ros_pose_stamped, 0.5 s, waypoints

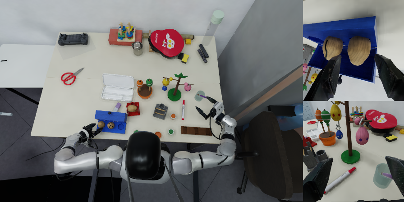R 324 -279 151, 69 71 -17, 72 -70 -1, 82. L 177 306 57, 60 -38 -71, 38 91 -17, 51. Camera -5 -18 1004, 35 2 -94, 6 -100 0
right_pose: {position: {x: 0.3237, y: -0.2786, z: 0.1507}, orientation: {x: -0.707, y: -0.295, z: -0.591, w: 0.253}}
right_gripper: {position: 0.0823}
left_pose: {position: {x: 0.1767, y: 0.3063, z: 0.0567}, orientation: {x: 0.150, y: 0.912, z: -0.152, w: 0.352}}
left_gripper: {position: 0.0512}

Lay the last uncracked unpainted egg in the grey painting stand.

right_pose: {position: {x: 0.3243, y: -0.2786, z: 0.1510}, orientation: {x: -0.709, y: -0.295, z: -0.588, w: 0.253}}
right_gripper: {position: 0.0826}
left_pose: {position: {x: 0.1924, y: 0.2985, z: 0.0360}, orientation: {x: 0.146, y: 0.911, z: -0.148, w: 0.356}}
left_gripper: {position: 0.0500}
